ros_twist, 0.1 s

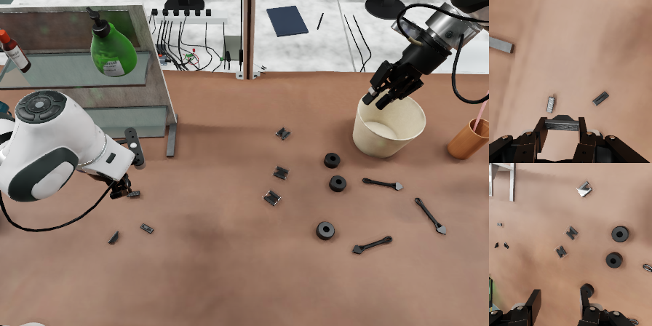R 531 -302 339, -18 49 -85, 20 -83 -52, 48. L 380 312 186, 14 -2 -99, -92 -37 -12, 40. Camera 14 2 887, 53 0 -85, 2 -100 1

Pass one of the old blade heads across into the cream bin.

right_twist: {linear: {x: -0.012, y: 0.093, z: -0.059}, angular: {x: 0.22, y: 0.06, z: 0.13}}
right_gripper: {position: 0.048}
left_twist: {linear: {x: 0.039, y: -0.142, z: 0.001}, angular: {x: -0.26, y: -0.08, z: 0.05}}
left_gripper: {position: 0.000}
